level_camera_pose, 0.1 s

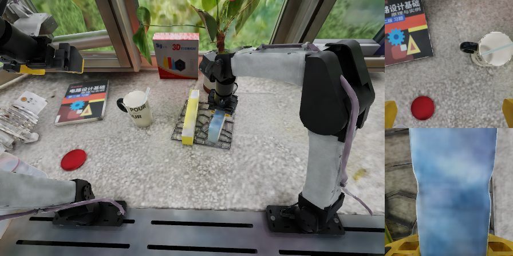R 105 483 442, 7 98 19, 93 0 -36, 32. L -345 246 378, 2 87 49, 100 -2 -1, 94. Camera 560, -1 80 60, 100 1 0
R526621360507598519593500464032 L414561345502587549600498499094

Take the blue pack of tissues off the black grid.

R527614360507598519593500464026 L420565346502588547600498499094
